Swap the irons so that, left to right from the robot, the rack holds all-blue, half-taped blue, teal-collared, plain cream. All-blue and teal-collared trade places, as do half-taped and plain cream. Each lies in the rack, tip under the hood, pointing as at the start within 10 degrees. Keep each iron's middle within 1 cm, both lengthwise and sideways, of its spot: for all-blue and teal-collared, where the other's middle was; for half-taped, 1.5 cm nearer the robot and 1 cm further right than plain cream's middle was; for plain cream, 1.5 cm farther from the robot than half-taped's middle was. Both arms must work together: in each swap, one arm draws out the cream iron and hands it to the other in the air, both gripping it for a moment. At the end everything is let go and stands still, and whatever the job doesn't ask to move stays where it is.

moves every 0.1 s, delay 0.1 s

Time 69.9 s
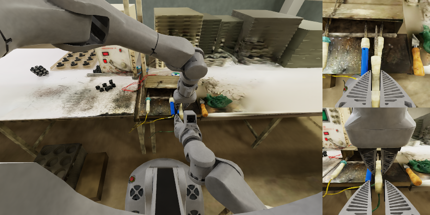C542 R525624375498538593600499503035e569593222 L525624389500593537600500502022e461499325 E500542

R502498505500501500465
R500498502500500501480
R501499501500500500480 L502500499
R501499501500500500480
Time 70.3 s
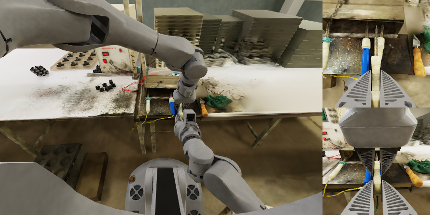C542 R525624377498538593600499502021e568593223 L525624389499593537600500503022e461499325 E500542

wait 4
L501500499500501500515
L501500499500501500515
L501500499500501500513
L498500501
L498500501
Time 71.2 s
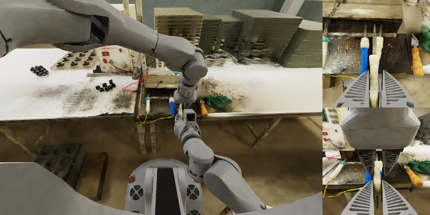C542 R525624377498538593600500502021e568593223 L526624388500593536600499502034e461499325 E500542

L498500501
L498500501
L498494501
L499488501
L500488501
L500489499
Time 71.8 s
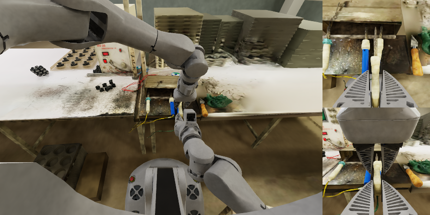C542 R525624377498538593600499502021e568593223 L525621389499593537600500502034e460498324 E500542

L501487499
L501489499
R506499500 L500495501499501500500
R512499500500499500490 L500498502499502500500
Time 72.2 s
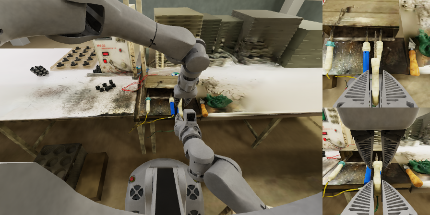C542 R526624377498538593600499502021e568593223 L525617389499593537600500501034e460495324 E500542

R509501498 L501499503
R509502497500498500490 L502499504500502499500
R512502497 L502499505
R510500497 L500499505500502500500
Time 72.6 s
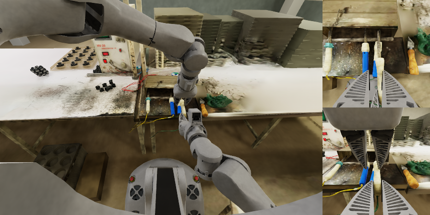C542 R530624377497537593600499504021e572592223 L526617390501593536600500499034e459495324 E500542

R508500497500499501490 L500499505
R510499498500498501490 L500499505500502500500
R510500498 L500499505
R508500498 L500499505501502500500
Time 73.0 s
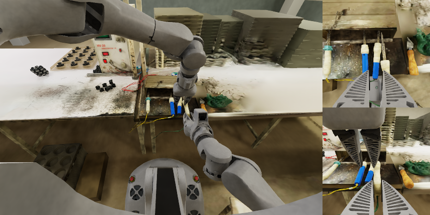C542 R535624377495538593600500506021e576591221 L526616391502593536600500496034e460495324 E500542

R508500498500499500490 L500499505
R508499499 L500499504500502500500
R507499498 L500499505
R506500498500499501490 L500499505500502500500
